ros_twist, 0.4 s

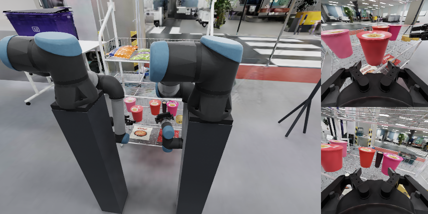R 511 -29 -433, 94 23 -24, 28 -94 18, 85. L 495 240 -489, 74 -55 -40, -60 -80 -1, 85. Camera -466 -144 323, 82 12 -57, 14 -99 0

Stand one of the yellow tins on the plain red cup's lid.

right_twist: {linear: {x: -0.004, y: -0.044, z: -0.018}, angular: {x: 0.23, y: 0.14, z: -0.36}}
right_gripper: {position: 0.085}
left_twist: {linear: {x: -0.019, y: 0.006, z: 0.002}, angular: {x: 0.00, y: 0.01, z: 0.09}}
left_gripper: {position: 0.085}
